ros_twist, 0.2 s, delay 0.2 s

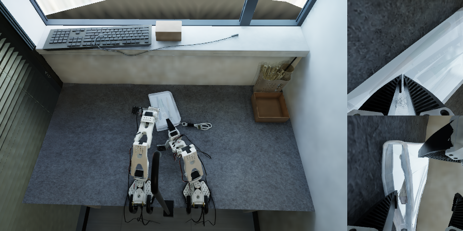R 273 7 40, 88 39 -28, 25 12 96, 52. L 348 70 46, 53 -8 -85, 82 -19 53, 0. Camera -154 -37 927, 48 2 -88, 1 -100 -2

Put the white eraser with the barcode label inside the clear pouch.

right_twist: {linear: {x: -0.008, y: -0.068, z: 0.063}, angular: {x: -0.48, y: 1.12, z: -0.21}}
right_gripper: {position: 0.042}
left_twist: {linear: {x: -0.001, y: -0.001, z: -0.005}, angular: {x: 0.00, y: 0.00, z: 0.00}}
left_gripper: {position: 0.000}
